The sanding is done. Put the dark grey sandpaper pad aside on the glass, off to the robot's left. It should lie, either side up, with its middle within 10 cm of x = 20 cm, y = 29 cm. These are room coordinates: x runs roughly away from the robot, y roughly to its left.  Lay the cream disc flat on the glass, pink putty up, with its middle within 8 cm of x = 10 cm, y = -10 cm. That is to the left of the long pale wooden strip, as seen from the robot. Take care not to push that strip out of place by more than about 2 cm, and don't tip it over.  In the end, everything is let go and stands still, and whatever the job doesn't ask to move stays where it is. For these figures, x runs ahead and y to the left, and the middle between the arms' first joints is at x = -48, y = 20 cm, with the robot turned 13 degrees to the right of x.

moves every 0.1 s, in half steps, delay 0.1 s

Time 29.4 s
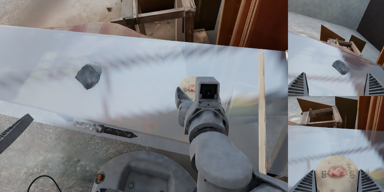C561 R524629327506564576600501492084e526591184 L409596294519537591595469493119e388551132

R521514542
R515510527
R506506515
R504502509
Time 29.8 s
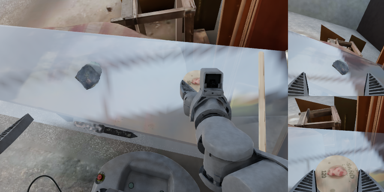C561 R526633332506564577600500492084e528590189 L409596294519537591595469493119e388551132

R503498505
R503498505
R503498503
R503498503
